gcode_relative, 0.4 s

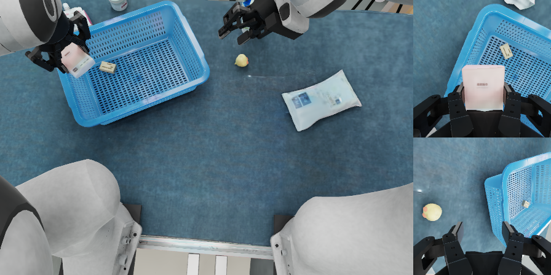R 477 -31 137, -11 60 -79, -21 77 61, 56. L 352 321 194, 1 0 -100, 80 -60 1, 49. Camera 1 2 804, 30 2 -95, 7 -100 0

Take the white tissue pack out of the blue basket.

T1 G91 G1 X0.2 Y7.4 Z0.9 A7.6 B2.3 C-0.8 S55.8
T2 G91 G1 X18.5 Y42.8 Z4.3 A0.0 B-0.1 C6.0 S8.7
